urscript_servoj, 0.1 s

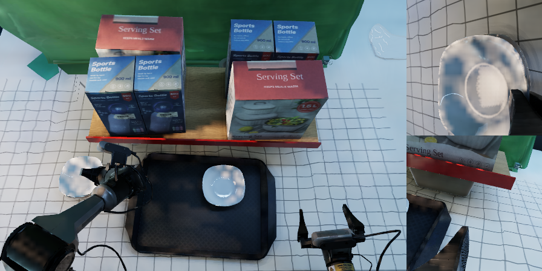R joints 4 0 2 -6 16 -5, 181 -292 155, 96 3 -26, 9 -98 20, 100. L joints -27 93 -45 50 56 -54, 296 306 78, 31 56 -77, -1 -81 -59, 4. Camera -2 6 964, 44 1 -90, 1 -100 0
servoj([0.0681, 0.0059, 0.0284, -0.1083, 0.2868, -0.0895]) # right
rq_move(0) # right
servoj([-0.4764, 1.6213, -0.7770, 0.8720, 0.9793, -0.9340]) # left
rq_move(244) # left

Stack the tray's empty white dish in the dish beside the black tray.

servoj([-0.4355, 1.6595, -0.8134, 0.8973, 0.9853, -0.9573]) # left
rq_move(255) # left
